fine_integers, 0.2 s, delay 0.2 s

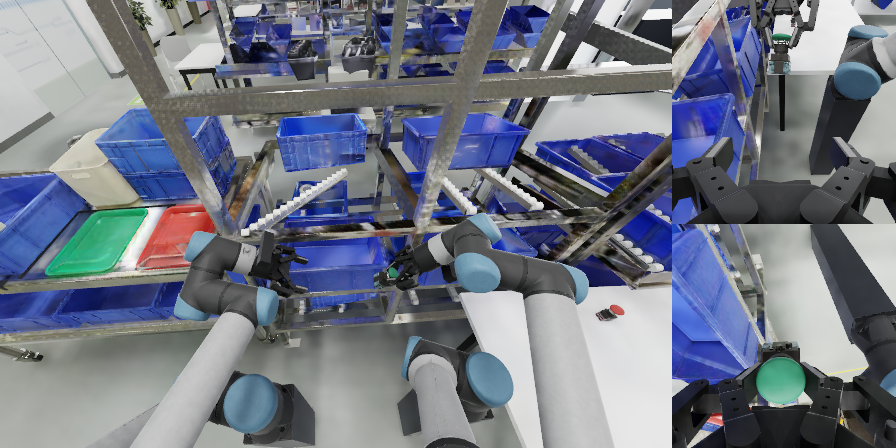R 269 -101 312, 8 65 -75, -98 21 8, 33. L 271 154 347, -1 -82 -58, -100 2 0, 85. Camera -112 77 978, 67 -3 -74, -8 -100 -3
26950,-10063,31207,-15778,20056,6743,3312,27136,15364,34694,16298,-16566,8470,8498

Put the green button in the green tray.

26735,2904,33538,-16727,17682,7690,7,26713,11271,32649,16356,-16551,8400,8499
